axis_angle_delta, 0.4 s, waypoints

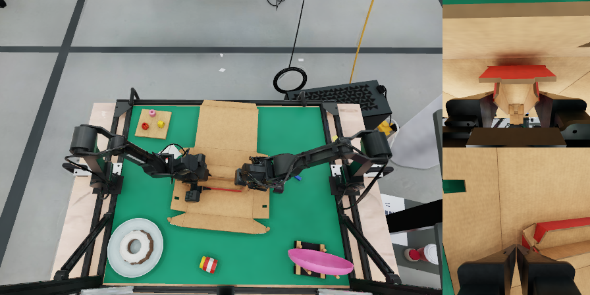R -15 -99 31, 3 31 -95, 9 95 31, 0. L 2 68 14, -6 -70 -71, 100 -10 1, 45. Camera -284 9 1012, 40 1 -91, 1 -100 -1

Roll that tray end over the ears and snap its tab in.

right position: 0.0 0.2 0.1; rotation: -0.98 -0.19 0.12 0.6
left gripper: 4.0
